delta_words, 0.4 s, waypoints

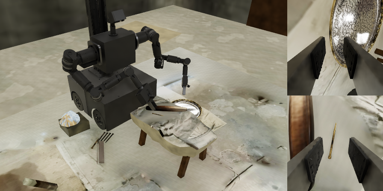R 72 1061 1409, 55 80 -23, -31 -6 -95, 34. L 388 1354 2015, -6 79 -61, -8 -61 -79, 24. Camera 1425, 0 56 83, 100 0 0

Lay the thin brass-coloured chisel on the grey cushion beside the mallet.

R left 11 up 15 tipaway 0 open 1 L right 0 tipaway 0 open 1
